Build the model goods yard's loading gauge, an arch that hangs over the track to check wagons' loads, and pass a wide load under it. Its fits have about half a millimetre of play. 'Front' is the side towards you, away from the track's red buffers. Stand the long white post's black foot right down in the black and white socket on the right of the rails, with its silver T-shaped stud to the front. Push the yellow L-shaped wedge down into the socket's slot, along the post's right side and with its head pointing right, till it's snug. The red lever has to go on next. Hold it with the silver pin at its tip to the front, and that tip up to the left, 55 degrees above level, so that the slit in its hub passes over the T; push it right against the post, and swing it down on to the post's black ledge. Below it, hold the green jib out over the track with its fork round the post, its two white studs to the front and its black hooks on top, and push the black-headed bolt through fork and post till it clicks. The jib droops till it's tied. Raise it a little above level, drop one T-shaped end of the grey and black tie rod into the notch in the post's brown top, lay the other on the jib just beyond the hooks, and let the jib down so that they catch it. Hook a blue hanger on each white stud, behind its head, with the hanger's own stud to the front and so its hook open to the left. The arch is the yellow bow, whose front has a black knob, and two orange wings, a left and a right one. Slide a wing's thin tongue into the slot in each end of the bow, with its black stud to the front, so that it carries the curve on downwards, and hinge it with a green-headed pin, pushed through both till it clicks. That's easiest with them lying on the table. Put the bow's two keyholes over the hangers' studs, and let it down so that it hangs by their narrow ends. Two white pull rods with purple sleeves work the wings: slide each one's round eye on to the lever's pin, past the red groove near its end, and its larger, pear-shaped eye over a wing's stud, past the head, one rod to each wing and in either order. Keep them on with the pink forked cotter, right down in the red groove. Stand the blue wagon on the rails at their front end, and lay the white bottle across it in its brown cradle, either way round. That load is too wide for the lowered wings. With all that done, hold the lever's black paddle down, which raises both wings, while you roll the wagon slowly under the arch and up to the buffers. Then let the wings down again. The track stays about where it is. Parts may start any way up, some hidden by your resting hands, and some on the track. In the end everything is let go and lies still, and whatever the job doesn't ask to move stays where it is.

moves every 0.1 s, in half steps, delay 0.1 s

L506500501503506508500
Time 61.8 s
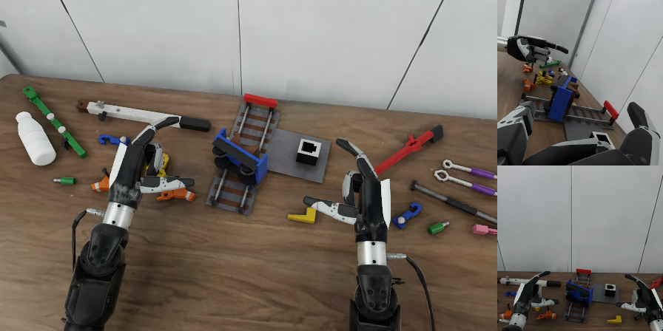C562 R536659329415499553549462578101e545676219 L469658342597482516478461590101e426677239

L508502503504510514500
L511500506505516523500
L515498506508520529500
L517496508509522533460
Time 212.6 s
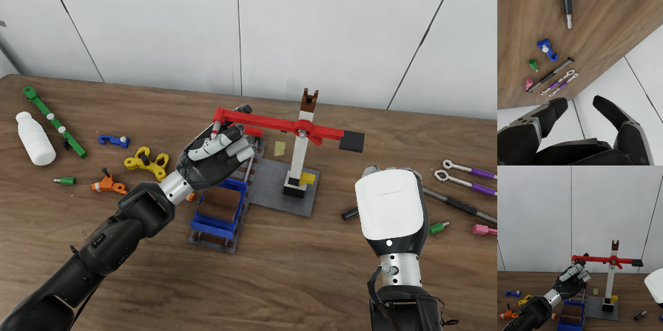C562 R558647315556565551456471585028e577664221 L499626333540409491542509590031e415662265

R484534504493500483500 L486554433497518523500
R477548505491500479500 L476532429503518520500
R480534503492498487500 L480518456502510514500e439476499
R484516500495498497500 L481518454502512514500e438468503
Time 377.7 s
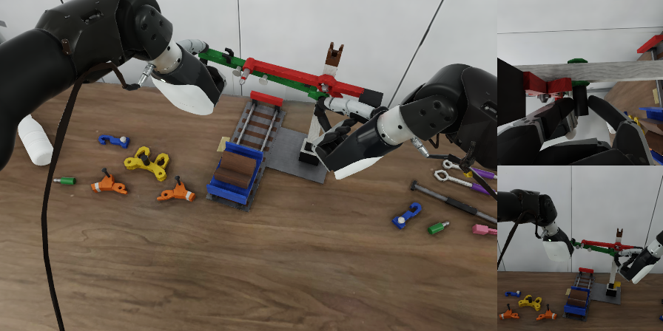C562 R530635345433508574505600493014e580577269 L483629373522515596487598487012e438569293

L502486502503500506491
L502492502
L502496500
hold
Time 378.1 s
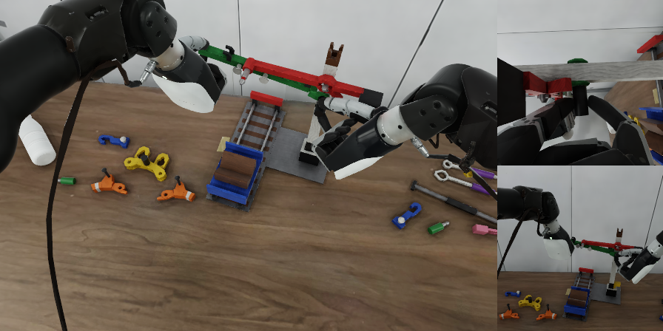C562 R530635345433508574505600493014e580577269 L483628373521515596485598488012e439567293

L500496502
L500496502
hold
R502500498500500500527
R501500494500500500527
R499500494500500500517
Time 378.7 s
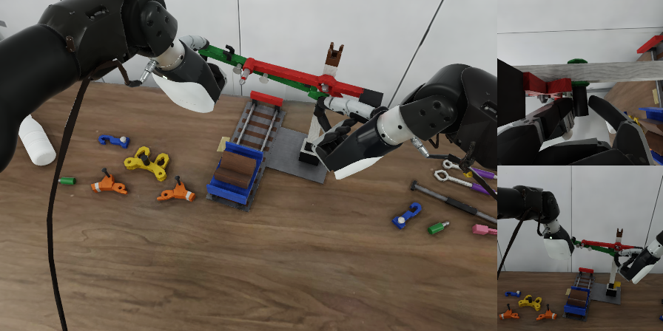C562 R531635345433509574505600493023e580577269 L483627373522515596485598488012e439567293

R493500493498498502505
R496500488
R502500484
R508498475e516482484
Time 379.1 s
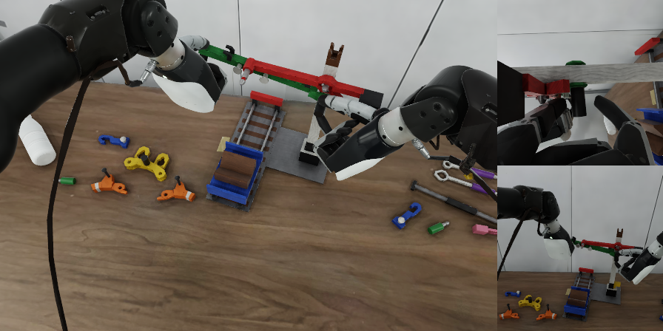C562 R531635344433509574506600493031e581577269 L483627373522515596485598488012e439567293

R514496472e519480479
R514496472
R507492481
R504492483
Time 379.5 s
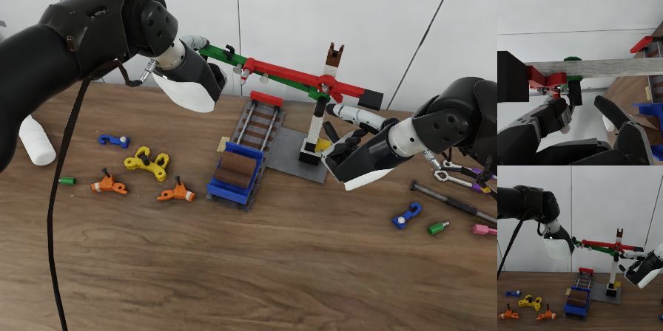C562 R534636340433509574505600492031e584575266 L483627373522515596485598488012e439567293

R504494485
R506494485
R506494485
R506494483
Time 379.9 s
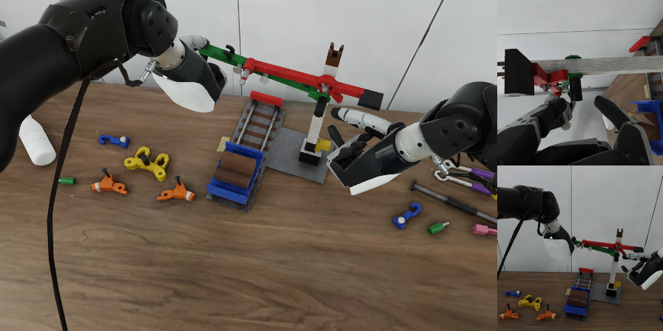C562 R536636338433509574505600492031e586575264 L483627373522515596485598488012e439567293

R502494486
R499494492
R495494495
R495494495
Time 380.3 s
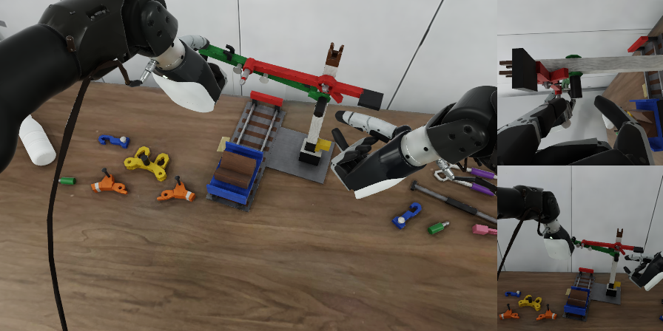C562 R537635337433509574505600492031e587574263 L483627373522515597485598488012e439567293

R495494497
R495496497
R495496497
R495498497
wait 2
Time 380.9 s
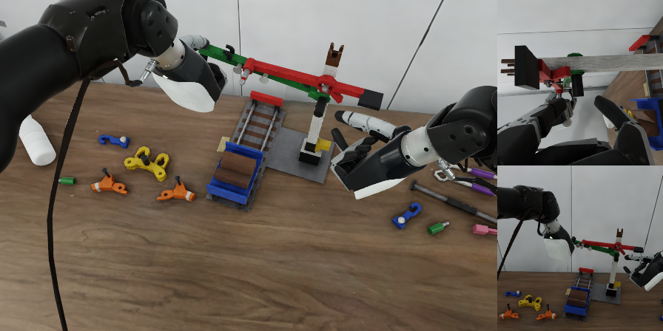C562 R537635336433509574505600492031e587574262 L483627373522515597485598488012e439567293

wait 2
R484490502501502508500
R466480503503502518500
R446468504504502528500
R436462505505504536500
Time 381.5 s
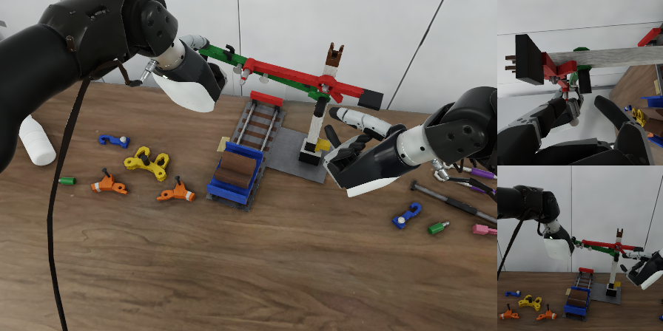C562 R531631337433500575494600494031e587574262 L483627373522515597485598488012e439567293

R436460505505504538500
R438460503505504538500
R444458504505504536500
R446456502503504538500e508540503
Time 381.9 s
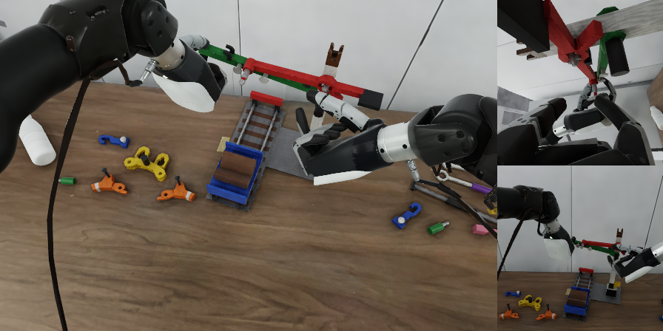C562 R521622338438482576471596499031e588577263 L483627373522515597485598488012e439567293

R454452503503506538496e510546503
R460450502502508540500
R468450503501508538500
R474450504501508538500
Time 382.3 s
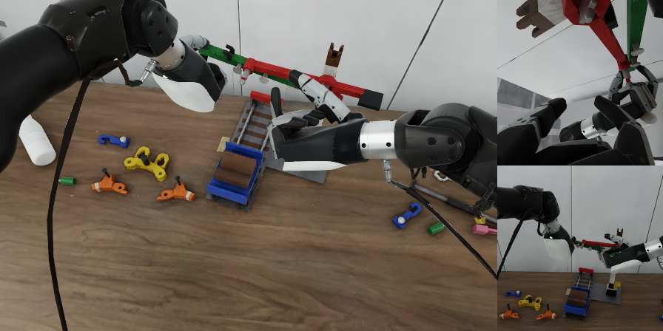C562 R512611339449464578447585504031e590583263 L483627373522515597485598488012e439567293

R480450505501508538500e506544501
R484452504501508536500e506550501
R493452507500508538500
R499454508498510541500
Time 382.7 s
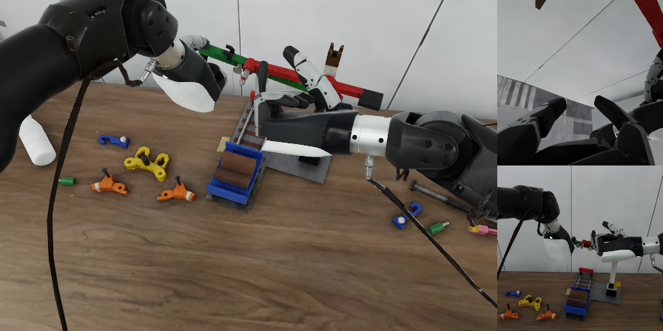C562 R509599341467451581426566510031e591590263 L483627373522515597485598488012e439567293

R508454513498510539500
R510456513499510536500e498552502
R518458516499512536500e498560500
R525462517496512539500
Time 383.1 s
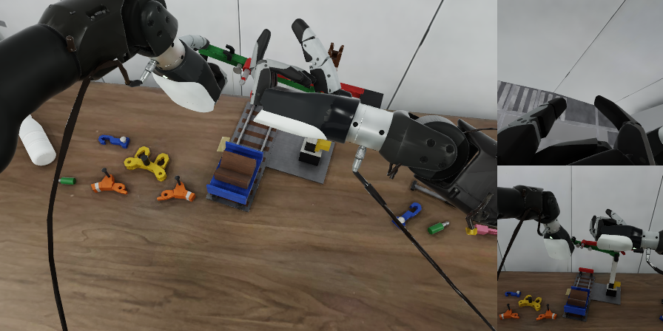C562 R511588344487444582412545517031e591596263 L483627373522515597485598488012e439567293

R531468518496512539500
R535468517495512537500
R539472517495512537500e492556499
R543472516495512537500e490562499
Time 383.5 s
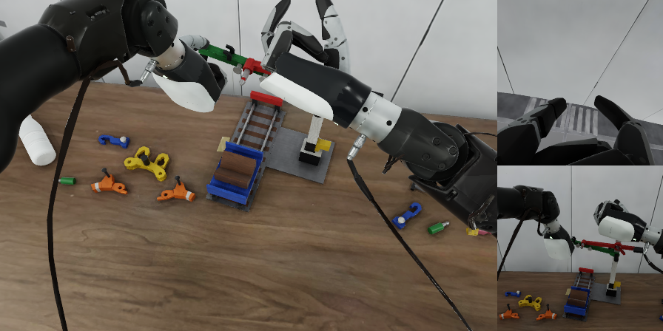C562 R518580347509446584405522524031e590604263 L483627373522515597485598488012e439567293

R549482517494512539500
R553488517494514539500
R557492514493514537500
R557492514491512538500
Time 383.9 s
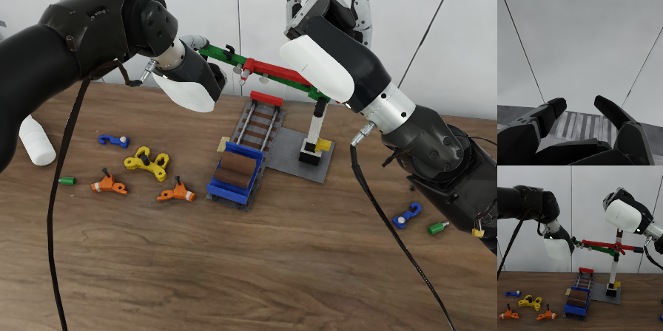C562 R529576351530455584406499533031e589612263 L483627373522515597485598488012e439567293

R558496512493512535500e487552496
R562498511493514535500e483558496
R568512512489514538500
R568518510489514538500
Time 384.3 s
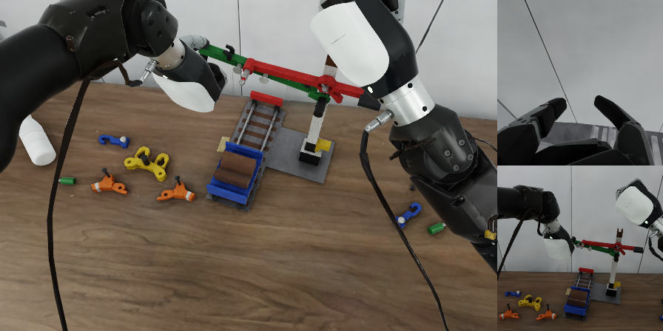C562 R539573353545466583411480540031e587619262 L483627373522515597485598488012e439567293

R570520508489514538500
R568522506489512536500e485546492
R569526504491514536500e482548490
R571534504489514538500
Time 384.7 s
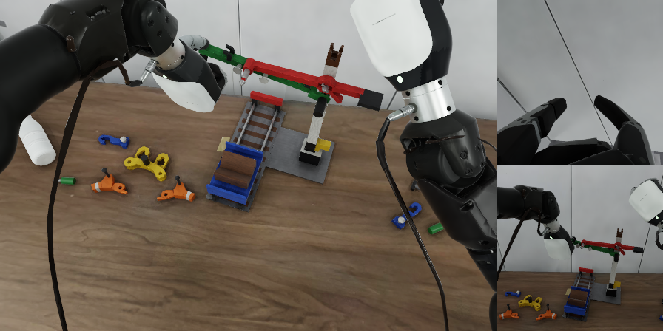C562 R553576355559485579422462551031e586625260 L483627373522515597485598488012e439567293

R545528504491508523500
R542528500493508521500
R555534500492510527500e483536492
R544528500493508521500e483534494
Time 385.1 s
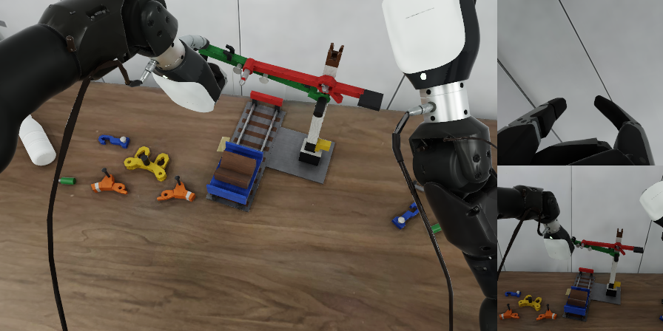C562 R563580355566500575434452558031e584630259 L483627373522515597485598488012e439567293

R544534498491508523500
R552544497488510530500
R544536498491508523500
R542538494493508521500
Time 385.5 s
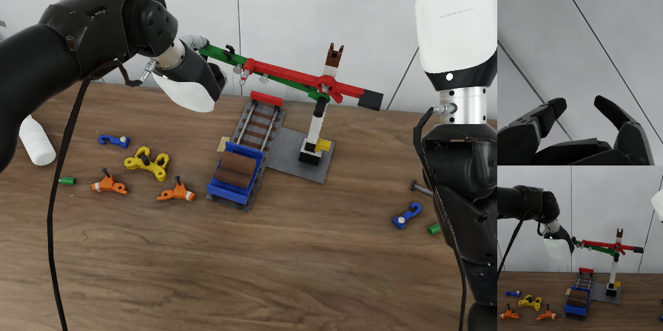C562 R574587355569518570448445565031e582635257 L483627373522515597485598488012e439567293

R549546493490510528500
R544540494491508523500e483528492
R541540492493508521500e481530493
R545552489490510528500
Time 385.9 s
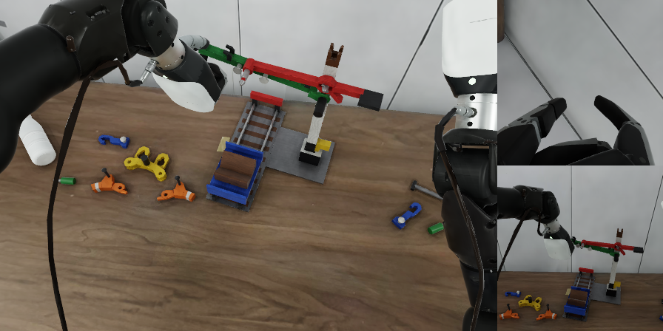C562 R582592354569530565459442570031e581638256 L483627373522515597485598488012e439567293

R539548490491508523500
R539548488491508523500
R540556486490508528500
R536550487491508522500
